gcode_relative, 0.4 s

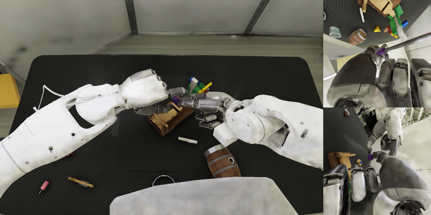R 457 2 217, 6 97 -22, -46 23 86, 16, tips -37 -85 196, -35 -107 196, -18 -77 99, 1 -78 93, 19 -85 82. L 465 17 220, 25 -57 -78, 52 -60 61, 31, tips -47 78 197, -46 117 198, -21 74 101, -1 77 95, 18 83 84. Camera 176 52 786, 42 0 -91, 1 -100 0

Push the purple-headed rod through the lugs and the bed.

T1 G91 G1 X0.0 Y0.0 Z0.0 A0.0 B0.0 C0.0 S0.0
T2 G91 G1 X-0.8 Y-3.7 Z-2.0 A0.0 B0.0 C0.0 S20.6
T2 M100 (thumb) 2.7 4.7 -2.0
T2 M100 (index) 1.5 -3.8 -1.4
